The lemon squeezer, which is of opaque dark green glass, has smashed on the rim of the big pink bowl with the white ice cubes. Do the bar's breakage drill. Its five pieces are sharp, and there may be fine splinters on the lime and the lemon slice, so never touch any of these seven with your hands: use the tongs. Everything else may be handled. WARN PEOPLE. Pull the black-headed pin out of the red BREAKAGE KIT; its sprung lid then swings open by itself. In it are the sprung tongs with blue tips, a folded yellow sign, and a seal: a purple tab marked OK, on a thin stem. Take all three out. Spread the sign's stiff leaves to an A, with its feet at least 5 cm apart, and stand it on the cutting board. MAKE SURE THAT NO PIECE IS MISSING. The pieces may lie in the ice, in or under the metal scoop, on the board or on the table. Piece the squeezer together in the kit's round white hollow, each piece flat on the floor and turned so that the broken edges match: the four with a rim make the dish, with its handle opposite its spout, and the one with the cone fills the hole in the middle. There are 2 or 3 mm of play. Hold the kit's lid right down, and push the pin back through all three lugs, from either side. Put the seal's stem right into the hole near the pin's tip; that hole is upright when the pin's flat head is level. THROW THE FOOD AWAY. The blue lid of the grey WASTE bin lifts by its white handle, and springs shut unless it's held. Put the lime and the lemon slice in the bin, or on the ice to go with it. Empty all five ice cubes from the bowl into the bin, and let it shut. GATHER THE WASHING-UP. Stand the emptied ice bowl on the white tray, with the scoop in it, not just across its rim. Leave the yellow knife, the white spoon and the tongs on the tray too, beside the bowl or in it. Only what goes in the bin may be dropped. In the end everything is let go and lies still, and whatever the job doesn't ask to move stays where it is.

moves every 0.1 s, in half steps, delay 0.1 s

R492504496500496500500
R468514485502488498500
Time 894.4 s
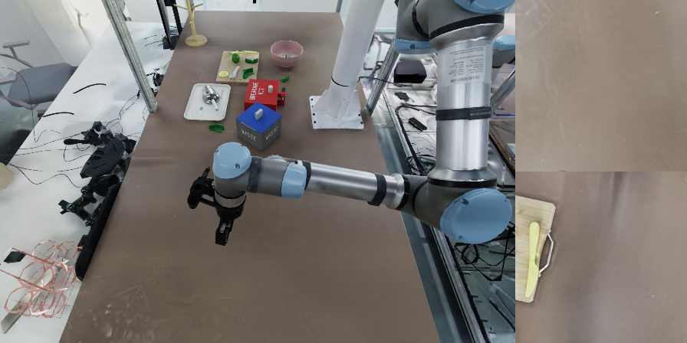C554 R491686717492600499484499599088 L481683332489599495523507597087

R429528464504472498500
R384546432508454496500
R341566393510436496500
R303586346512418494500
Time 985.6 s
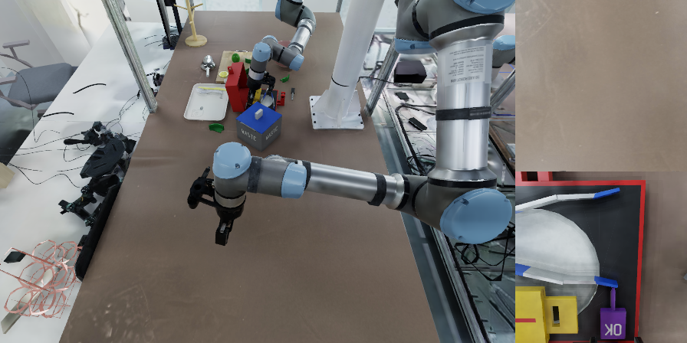C554 R488738535480598503488500401036 L481683332489599495523507597087

R506520502
R504520502
R504518502500498500500
R504516502
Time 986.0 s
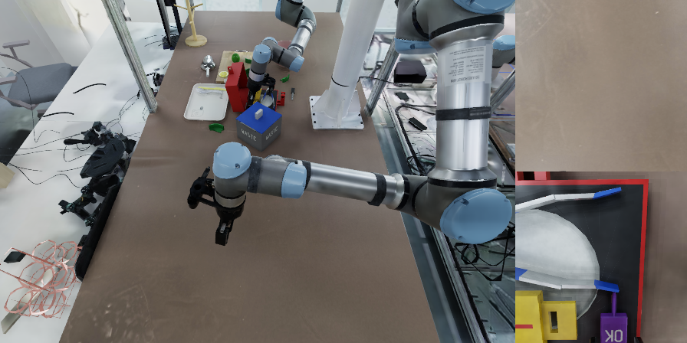C554 R489740535480598503488500401036 L481683332489599495523507597087

R504516502
R504514502
R504512502
R504512502
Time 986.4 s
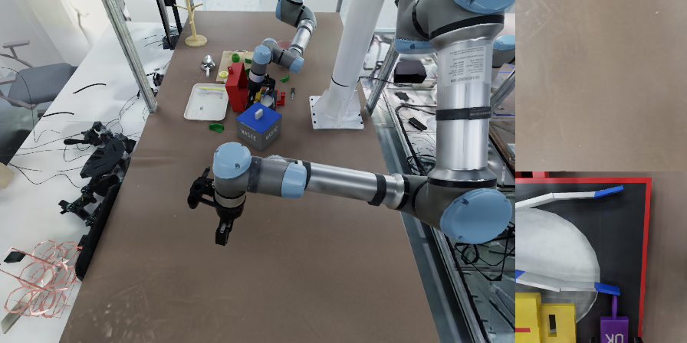C554 R489742535479598502489500401036 L481683332489599495523507597087

R504512500
R504512500
R504514500
R504512500
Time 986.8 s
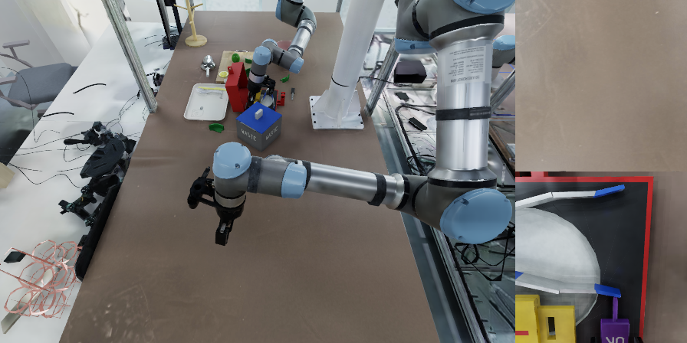C554 R489743535480598503489500401036 L481683332489599495523507597087

R504512500
R504512500
R504512500
R504510500
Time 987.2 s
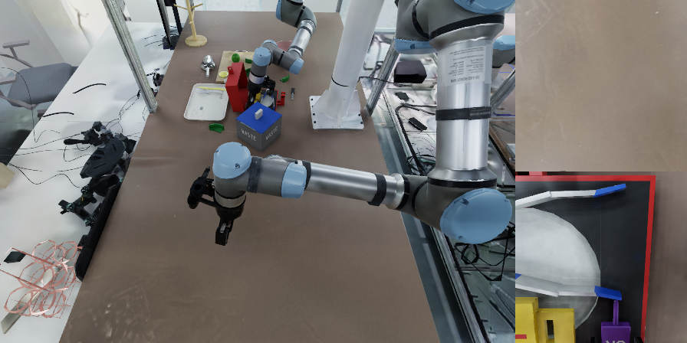C554 R489744536480598503489500401036 L481683332489599495523507597087

R504508500
R504506500
R504504500
R504504500
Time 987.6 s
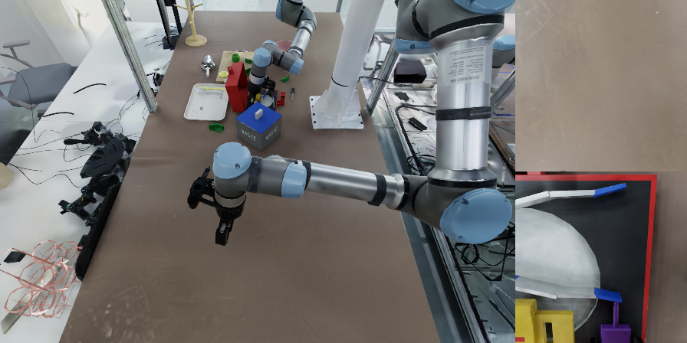C554 R489744535480598502489500401036 L481683332489599495523507597087

R502502502
hold
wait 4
R500498500500500500464
R500498500500500500464
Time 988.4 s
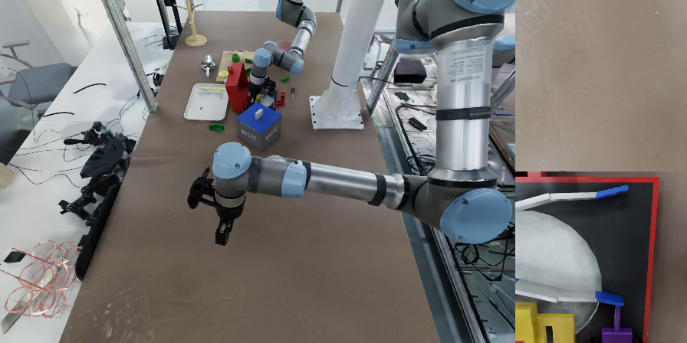C554 R489745536480598503489500401036 L481683332489599495523507597087

R500498500500500500464
hold
R500500500500500500475
R500500500500500500475
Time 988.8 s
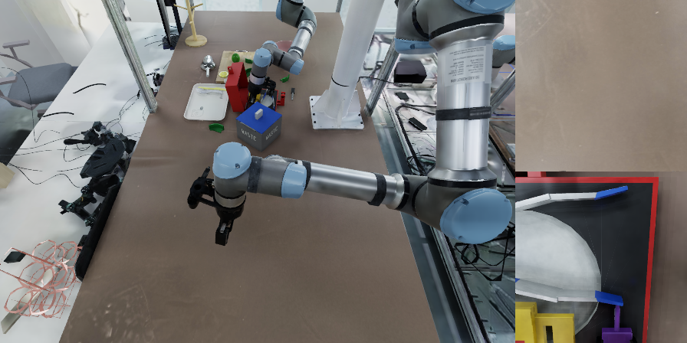C554 R489745536480598503489500401025 L481683332489599495523507597087

R500500500500500500475
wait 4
R500488500
R500476500
R500464500
R498466500
R496462500
R496460500
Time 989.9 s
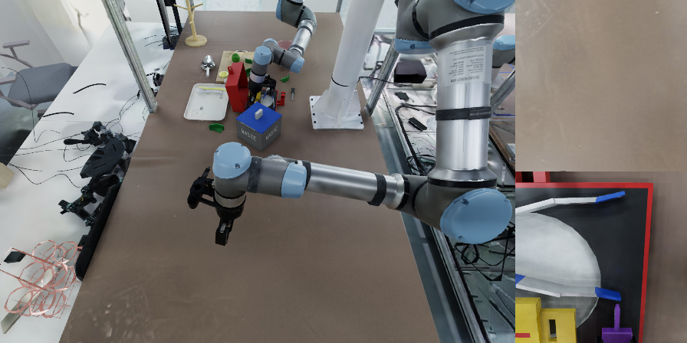C554 R490742535480598503489500401025 L481683332489599495523507597087

R496460500
R498468500
R498476498
R498484498
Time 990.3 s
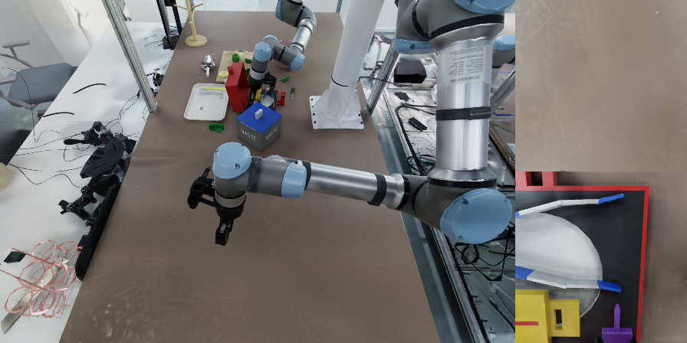C554 R490738536480598503489501401025 L481683332489599495523507597087

R498490498
R496494498
R496496498
R496496498
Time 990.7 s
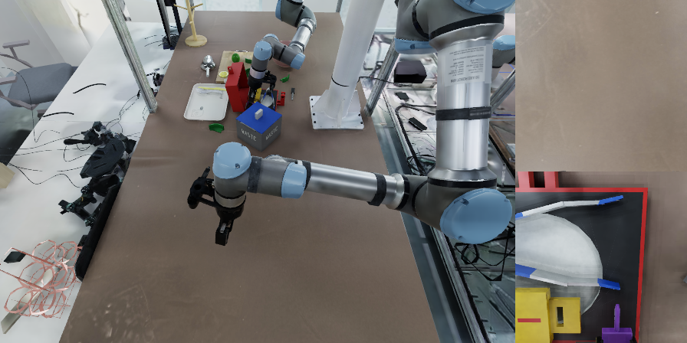C554 R489736536480598503489500401025 L481683332489599495523507597087

R498498498
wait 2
R500498500
R502498504498506500490
R506496508498512498490
R512494516496522498490
R521494527494532496490
R527494535494540494490
R533490543492550494490
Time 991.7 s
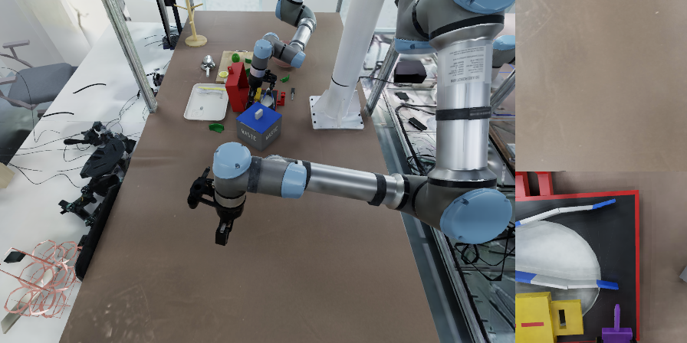C554 R491735537481598502481499402025 L481683332489599495523507597087

R540488549492558492490
R546486555492566492490
R550482561490572492490
R554480564490578490490
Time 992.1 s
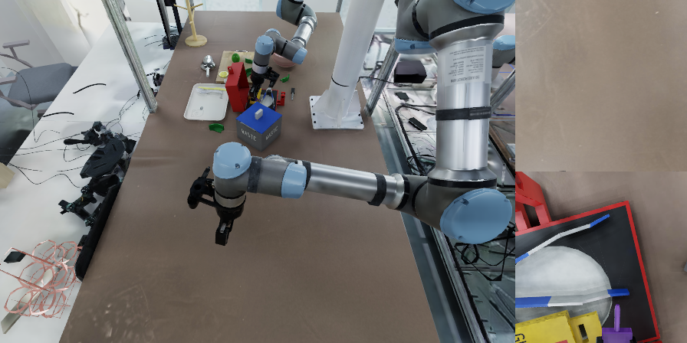C554 R495734542484599503459496409025 L481683332489599495523507597087

R558476568490582490490
R562474572492588490490
R564470574492590490490
R566468576494594490490
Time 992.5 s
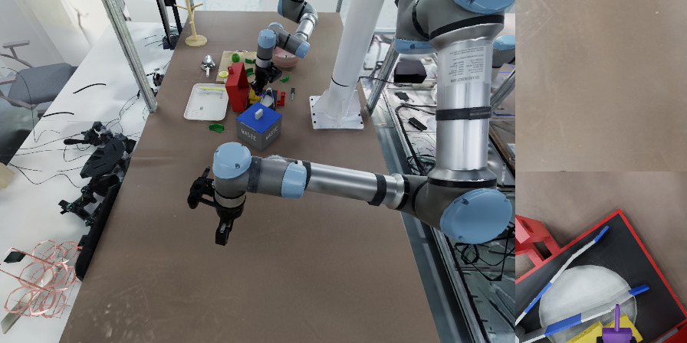C554 R502731549489599503431494428025 L481683332489599495523507597087

R568466578496596490490
R570464578496596488490
R570462578498596488490
R570460578498594490490
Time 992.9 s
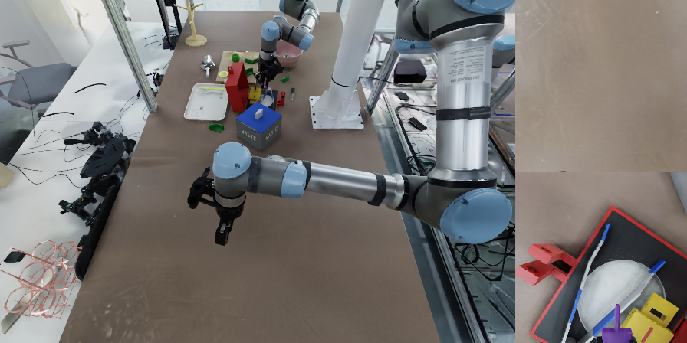C554 R510726558494600504408496460025 L481683332489599495523507597087

R570460576500594490490
R568458574502590490490
R566458572502588490490
R562460568504582492490
